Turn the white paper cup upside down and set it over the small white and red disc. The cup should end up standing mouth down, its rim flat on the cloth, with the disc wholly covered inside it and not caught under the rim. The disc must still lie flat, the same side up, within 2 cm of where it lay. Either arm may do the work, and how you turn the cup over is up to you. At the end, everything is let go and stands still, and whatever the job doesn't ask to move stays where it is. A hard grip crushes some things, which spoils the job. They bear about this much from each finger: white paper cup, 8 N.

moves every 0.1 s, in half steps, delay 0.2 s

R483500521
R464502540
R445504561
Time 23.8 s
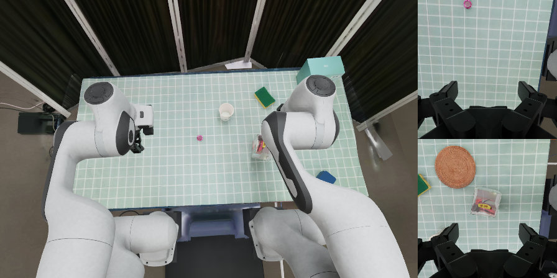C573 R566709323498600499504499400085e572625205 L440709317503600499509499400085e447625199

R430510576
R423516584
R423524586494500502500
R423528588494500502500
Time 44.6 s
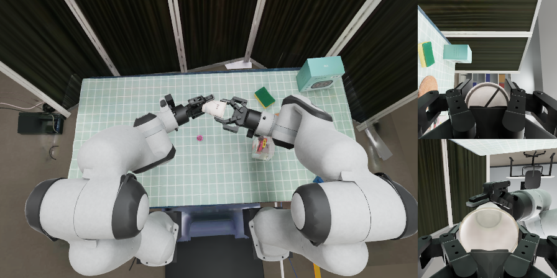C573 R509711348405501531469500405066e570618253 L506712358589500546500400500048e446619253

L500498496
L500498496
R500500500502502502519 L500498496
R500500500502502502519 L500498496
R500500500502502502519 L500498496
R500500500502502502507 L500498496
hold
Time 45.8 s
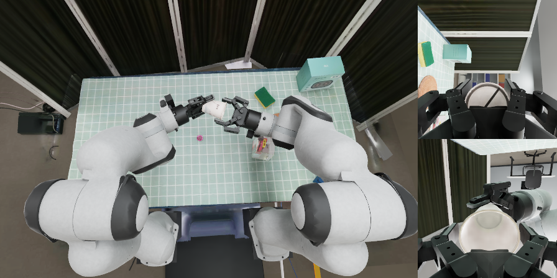C573 R509712348405500532468500405085e570618253 L506712358589500546500400500048e445619253

hold
R518500495 L486500505
R539500490 L471500510
R565502482 L456502508505500510500
R586502475 L444500507509500519500
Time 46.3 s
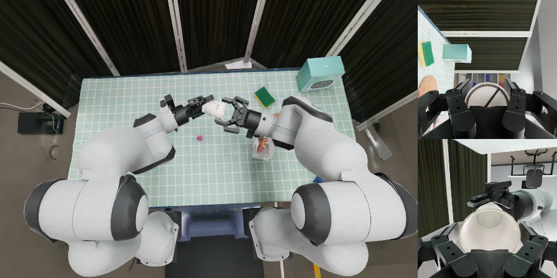C573 R510711348405499532468500405085e570618253 L505712357589500546500400500048e445619253

R585500479 L446500495514502531500
R577498484 L453498485520502539500
R549498487 L463498476522504543500
R525498489498494496500 L472498468524504545500
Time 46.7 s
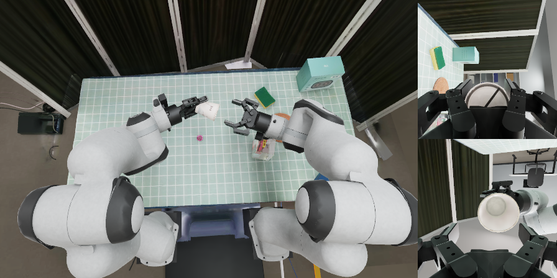C573 R520712346406498534466500406085e572618252 L498714357589509545511401497048e443618250

R509500488498494496500 L478504463524508545500
R503500490498494496500 L482506461524510545500
R503500490498494496500 L484510463522512545500
R503500490498494496500 L486512465522512545500
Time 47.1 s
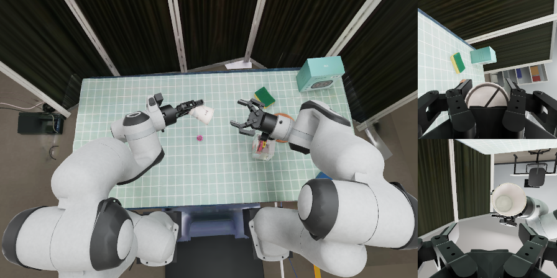C573 R524711346406498534466500406085e573618251 L493714353585528545538409485048e439617238

R504500494498496498500 L486514467520514545500
R506498498 L488516469520516545500
R506498500 L488516469518520545500
R506500502 L488518471518520543500
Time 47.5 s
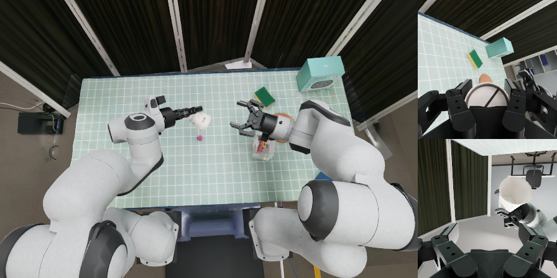C573 R524712345405499532468501405085e573618251 L491716349580542543555421475048e438618231

L490520471518522543500
L490522471516524543500
L492524471514526543500
L491526473512526543500
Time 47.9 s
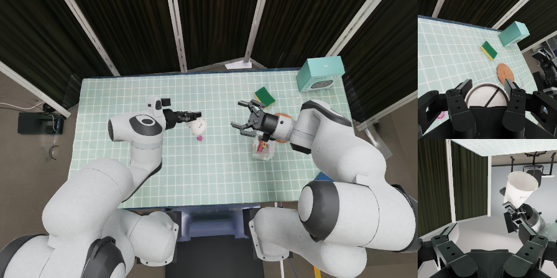C573 R525711344405500532468500405085e573618251 L488719346572557540570439462048e438618226

L493528476510526541500
L495530476508526540500
L495532478506526540500
L495532478504526540500
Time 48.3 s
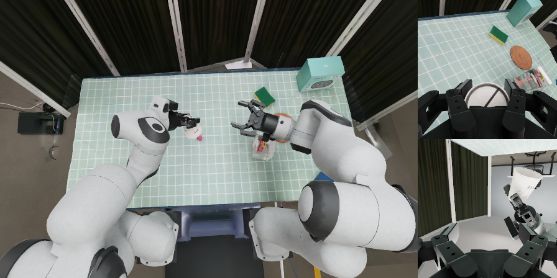C573 R525711344405500532468500405085e573618251 L486723342562570536575460448048e439618223

L497534480502528538500
L497538480502528538500
L497544482500530538500
L497548486498528536500
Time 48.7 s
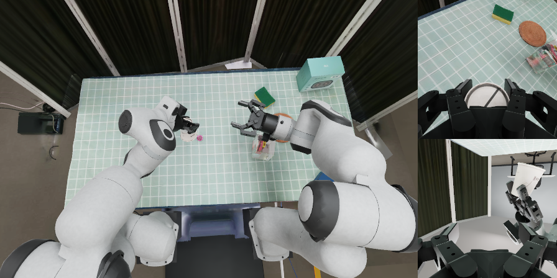C573 R525711344405500532468500405085e573618251 L485727339548582530572482433048e442618222

L499542490495520526500
L500542496495516522500
L500544500493514520500
L502546502493512518500
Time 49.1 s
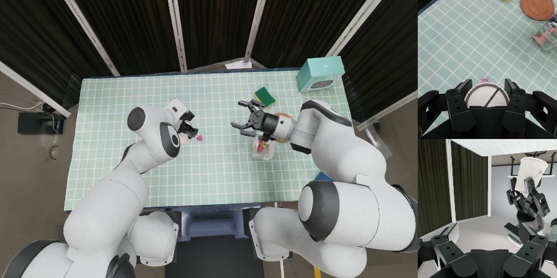C573 R525711345405500532468500405085e573618251 L484730337539588526565493425048e444618222

L504544504491510516500
L504542504491508514500
L506540506491508512500
L506540508491508512500
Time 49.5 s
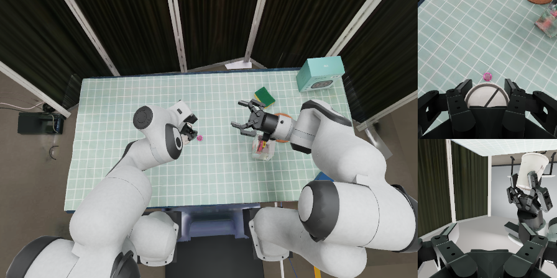C573 R525711345405500532468500405085e573618251 L483734336532592523559500420048e445618223

L507536510491506510500
L507530512492502506500
L509524513494500502500
L509520515494498502500
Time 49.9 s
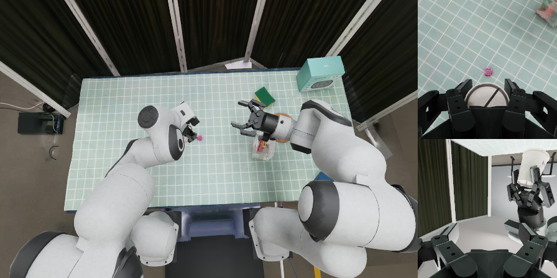C573 R525711345405500532468500405085e573618251 L483736335529593522556502417048e446618225

L509518513494498500500
L509518513492498500500
L509518513494500500500
L507516510494500500500
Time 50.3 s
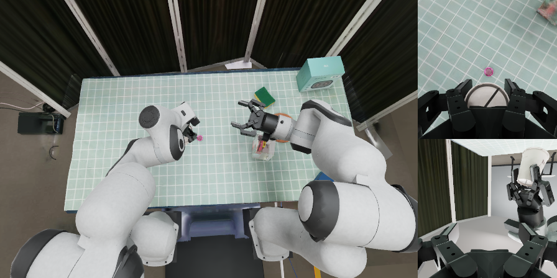C573 R525711345405500532468500405085e573618251 L483737336529593522556502417048e447618227

L506512506
L502506502
hold
L498494496
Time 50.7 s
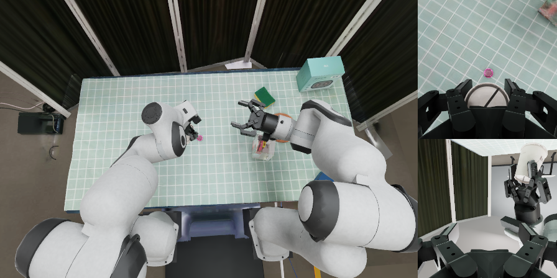C573 R525711345405500532468500405085e573618251 L484739337528594519556500417048e448617231

L498494494
L498494494
L498494494
L498494494
L498494494
L498494494
L498494494
L498496494
L496498492
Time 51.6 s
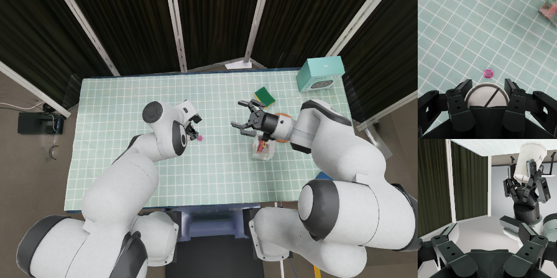C573 R525712345405499532468500405085e573618251 L485739338529594519556500417048e448617231

L496500492
L496502492
L498502496
hold
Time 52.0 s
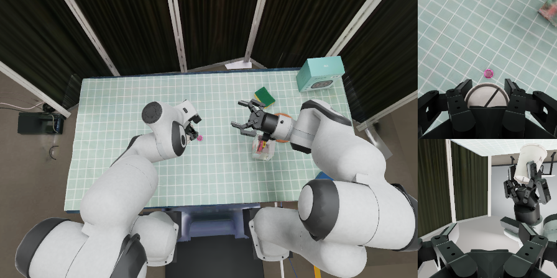C573 R525712345405499532468500405085e573618251 L484739337529594519556500417048e448617230

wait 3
L515504511504500494500
L527508520509500488500
L542516530517500479500
L552526537524502471500
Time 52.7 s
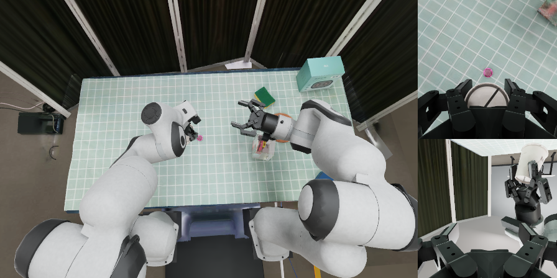C573 R525712345405499532468500405085e573618251 L484739337529594520557499418048e447617230

L550546539528502470500
L544560541528502471500
L535574546530502472500
L533584554532500470500e551514631
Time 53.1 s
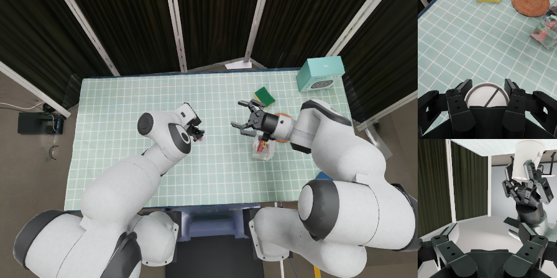C573 R525712345405499532468500405085e573618251 L493739339547582531556499417048e446617235

L523596551525500477500e555520635
L515604547519498487500e555526633
L504590540510498497500
L500582534
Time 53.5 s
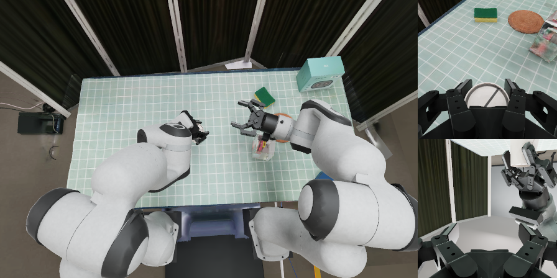C573 R525712345405499532468500405085e573618251 L497746341559571540556500417048e448618244

L500570530
L498554528
L495554524
L495552522
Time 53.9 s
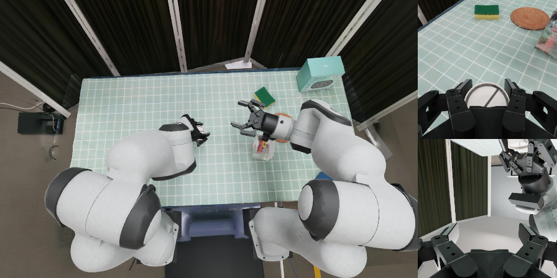C573 R525712345405499532468500405085e573618251 L497755343560569541556501417048e453620254

L493548522
L495548520
L495548520
L495546520
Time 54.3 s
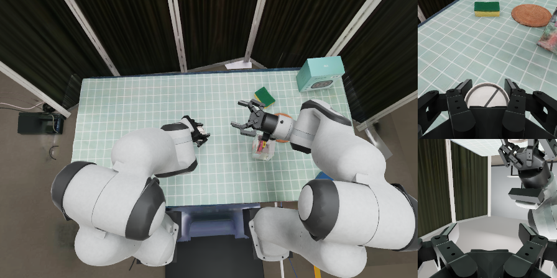C573 R525712345405499532468500405085e573618251 L497758343560569541556501417048e454621258

L495548520
L493548522
L493546522
L493546520
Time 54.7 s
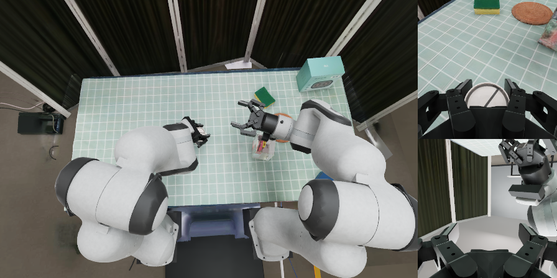C573 R525712345405499532468500405085e573618251 L498761343560569541556501417048e455622260

L493540520
L495536520
L495532520
L495530520
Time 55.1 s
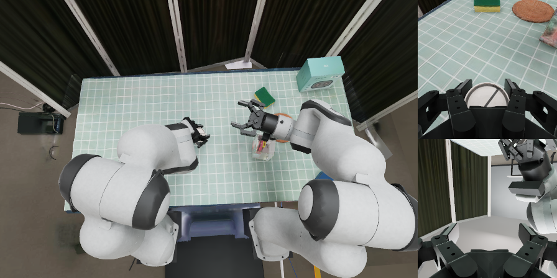C573 R525712345405499532468500405085e573618251 L498763343560569541556501417048e456622262

L493530518
L493532518
L495530514
L497526510
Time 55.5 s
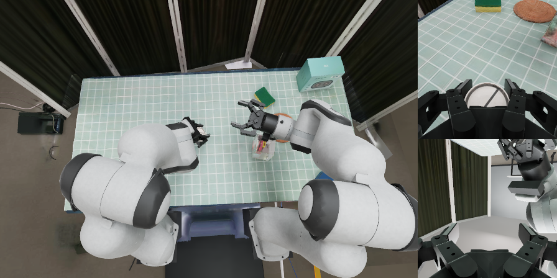C573 R525712345405499532468500405085e573618251 L497763344559568542556502417048e456623263

L500518504
L502508500
hold
L502492496
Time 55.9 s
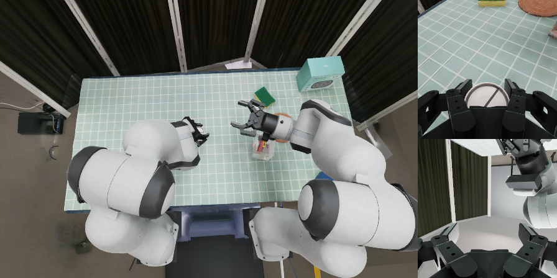C573 R525712345405499532468500405085e573618251 L496767346558570542557503418048e458624267

L502490496
L500490496
L498490496
L498490496
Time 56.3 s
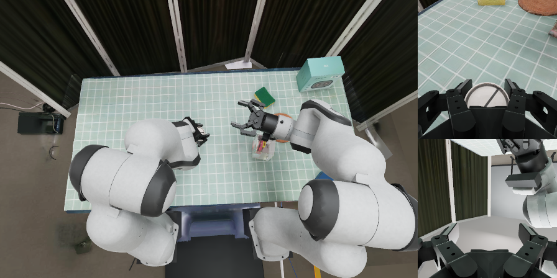C573 R525712345405499532468500405085e573618251 L497768346558570542556503417048e458625268

L498490496
L498492496
L498492496
L498494494
L498498492
L498500492
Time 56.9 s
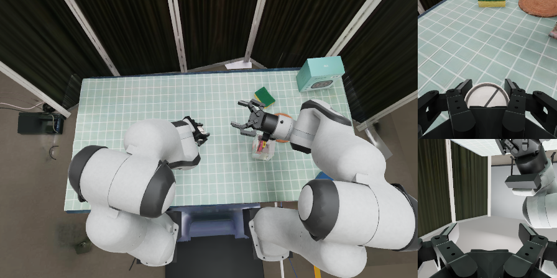C573 R525712345405499532468500405085e573618251 L497767347558569542557503418048e458625267

L498502492
L498502496
hold
hold
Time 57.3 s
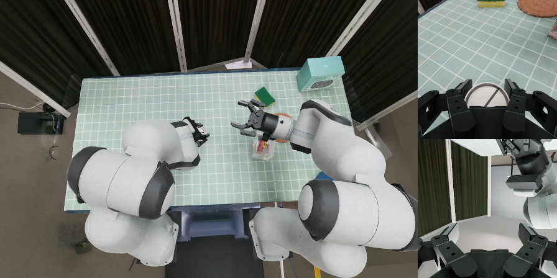C573 R525712345405499532468500405085e573618251 L497766345558569542556503418048e458624266

hold
hold
L500500502500500500537
L500500502500500500537
L500500502500500500535
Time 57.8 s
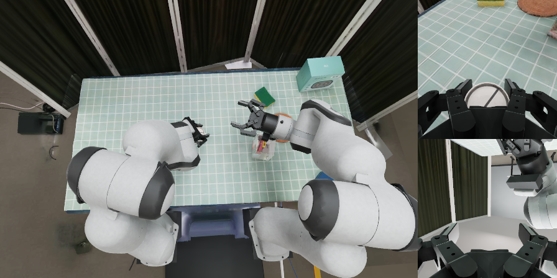C573 R525712345405499532468500405085e573618251 L497767345558569542556503418049e458624266

L500500502500500500524
L500500502500500500512
hold
hold
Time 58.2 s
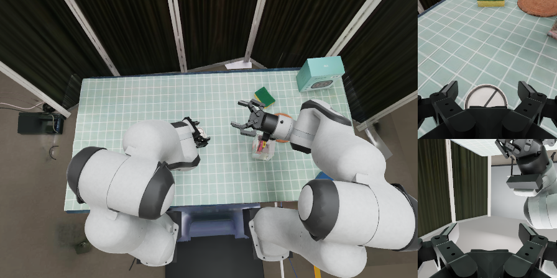C573 R525712345405499532468500405085e573618251 L497767345558569542556503418085e457624266

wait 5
L498482500
L496464498
L492436494494500508500
L489416487485500515500
L491406481477500525500
L497414478476500527500
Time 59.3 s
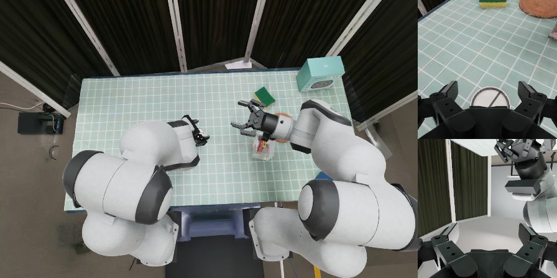C573 R525712345405499532468500405085e573618251 L495761346555573540557503418085e456622261

L501436474481500523500
L502450470481500523500
L498458468477500525500
L494458470477500525500
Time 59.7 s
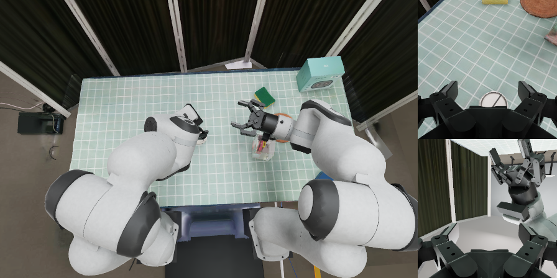C573 R525712345405499532468500405085e573618251 L494749347546582534557502418085e452619251

L493454474479498523500
L491468475485498515500
L489484475490500507500
L489502475494502504500
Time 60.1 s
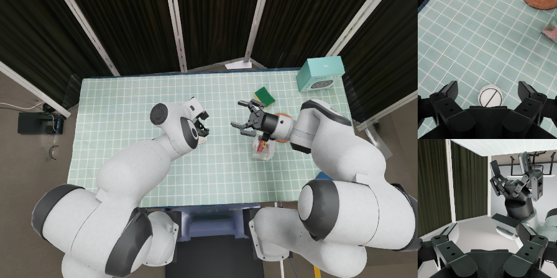C573 R525712345405499532468500405085e573618251 L494742346536590526557502418085e449618244

L493514476492502504500
L497516478492502504500
L497514480494502504500
L499510486
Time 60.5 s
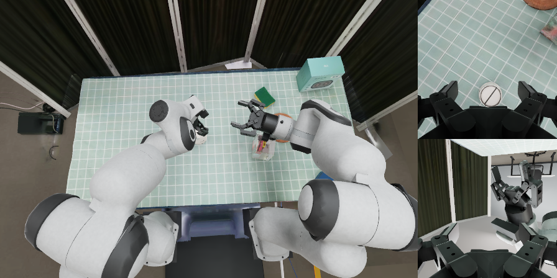C573 R525712345405499532468500405085e573618251 L493739345534590525557501418085e448617240

L499504490
L500500496
hold
hold
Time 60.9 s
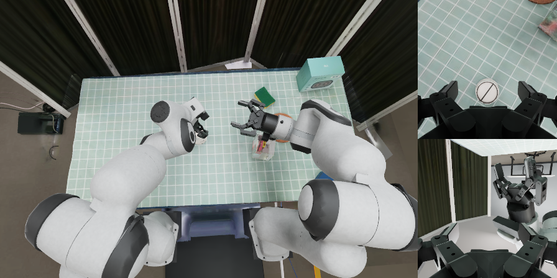C573 R525712345405499532468500405085e573618251 L493741343533592523556500417085e448617240

hold
hold
hold
hold
hold
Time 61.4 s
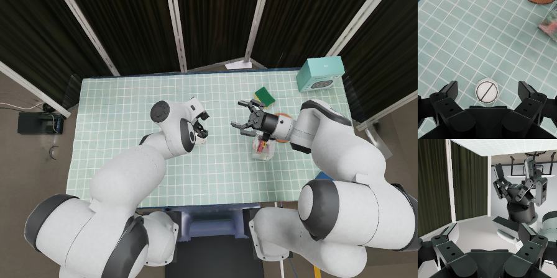C573 R525712345405499532468500405085e573618251 L493741343533591523556500417085e448617240

hold
hold
hold
hold
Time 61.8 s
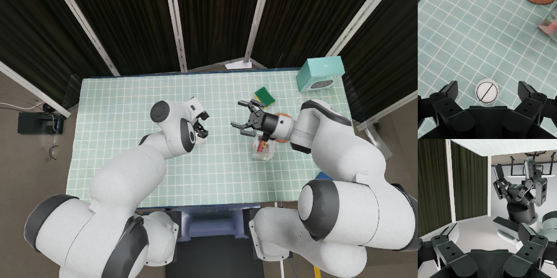C573 R525712345405499532468500405085e573618251 L493741343533591523556500417085e448617240

hold
hold
hold
hold
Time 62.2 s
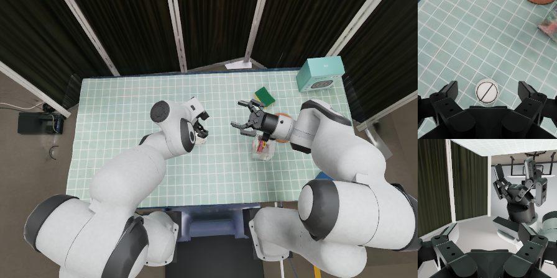C573 R525712345405499532468500405085e573618251 L493741343533591523556500417085e448617240

hold
hold
hold
hold
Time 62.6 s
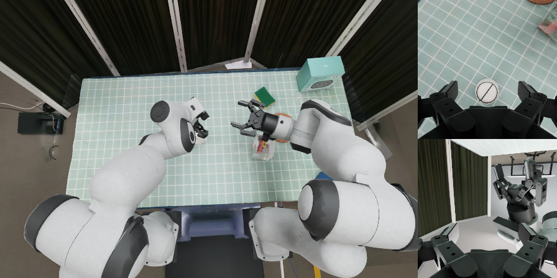C573 R525712345405500532468500405085e573618251 L493741343533591523556500417085e448617240

done
